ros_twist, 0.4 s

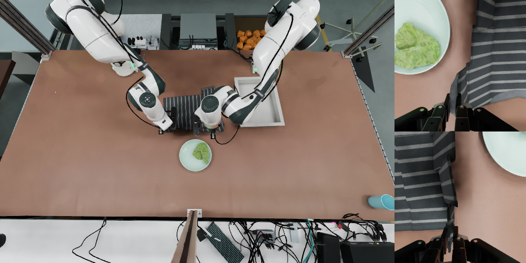R 504 -180 85, 0 1 -100, 100 3 0, 12. L 539 114 129, -2 11 -99, -100 -4 2, 12. Camera 859 32 1055, -33 -1 -95, -1 100 -1

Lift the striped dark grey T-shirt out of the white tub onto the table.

right_twist: {linear: {x: -0.060, y: 0.000, z: 0.036}, angular: {x: 0.00, y: 0.00, z: 0.00}}
right_gripper: {position: 0.000}
left_twist: {linear: {x: -0.105, y: -0.002, z: 0.056}, angular: {x: 0.00, y: 0.00, z: 0.00}}
left_gripper: {position: 0.000}
